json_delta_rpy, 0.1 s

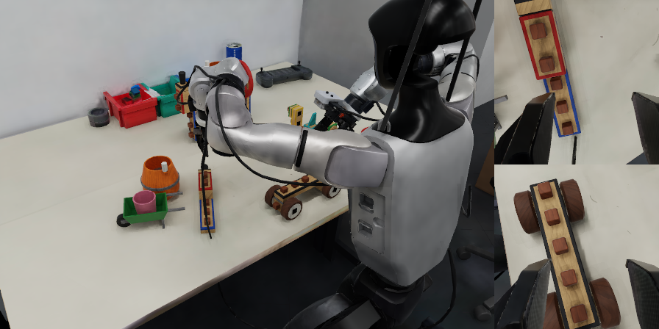R 225 -22 134, 18 68 -71, 96 -27 -1, 44. L 320 182 141, 10 -20 -97, -66 -75 9, 45. Camera -325 574 625, 67 -49 -57, -59 -81 0

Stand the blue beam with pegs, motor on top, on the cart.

{"right": {"position": {"x": -2.9, "y": 10.4, "z": -8.8}, "rotation": {"roll": 0.0, "pitch": 0.0, "yaw": 3.6}, "grip": 0.55}, "left": {"position": {"x": 2.5, "y": 1.9, "z": -17.1}, "rotation": {"roll": 2.1, "pitch": 1.6, "yaw": 1.8}, "grip": 0.55}}
